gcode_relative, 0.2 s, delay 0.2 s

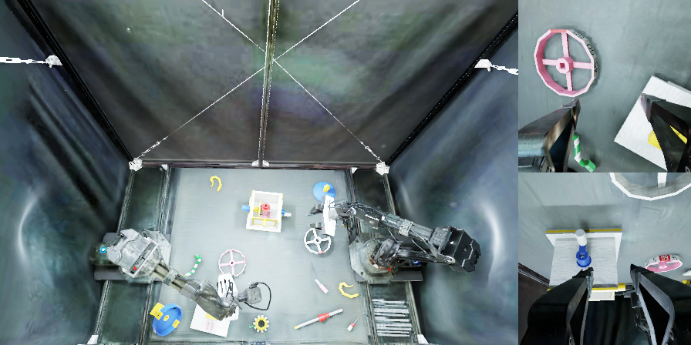R 126 -190 130, 7 56 -83, -99 10 -2, 35. L -122 116 87, 36 -7 -93, -92 -19 -35, 62. Camera -230 48 1236, 46 -3 -89, 0 -100 3

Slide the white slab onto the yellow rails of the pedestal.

T1 G91 G1 X0.0 Y0.0 Z0.0 A0.0 B0.0 C0.0 S36.2
T2 G91 G1 X-11.2 Y4.9 Z1.3 A-1.8 B3.1 C7.1 S61.8
